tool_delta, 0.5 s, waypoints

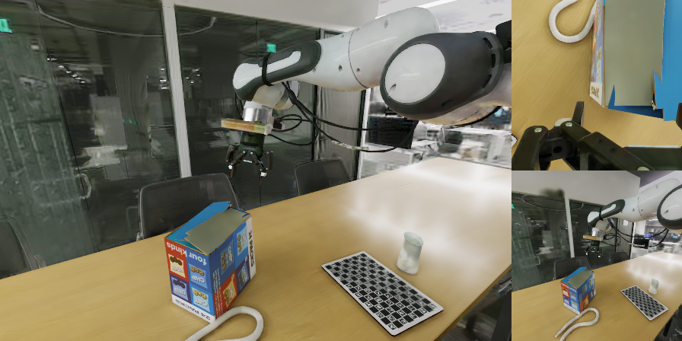R -39 259 721, -20 95 -23, -90 -9 44, 88. Camera 608, -1 30 95, 100 3 0

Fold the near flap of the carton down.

done
